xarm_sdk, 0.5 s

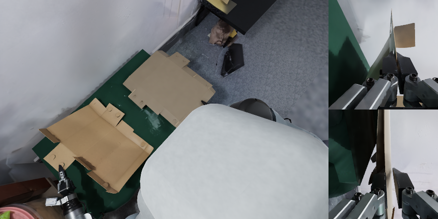R 137 -325 332, 100 -4 -1, 1 1 100, 11. L 393 351 437, 94 -33 -9, 2 -20 98, 2. Camera 95 24 1194, 19 -20 -96, -73 -68 0
right.set_servo_cartesian([137.4, -324.6, 331.8, 90.7, 0.8, 87.9])
right.set_gripper_position(88)
left.set_servo_cartesian([393.3, 350.6, 437.3, 95.2, -10.5, 69.9])
left.set_gripper_position(19)

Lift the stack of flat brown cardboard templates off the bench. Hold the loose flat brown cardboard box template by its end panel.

right.set_servo_cartesian([138.9, -323.4, 336.5, 89.7, 0.2, 87.9])
right.set_gripper_position(0)
left.set_servo_cartesian([392.2, 376.9, 542.4, 89.9, -0.5, 70.5])
left.set_gripper_position(0)
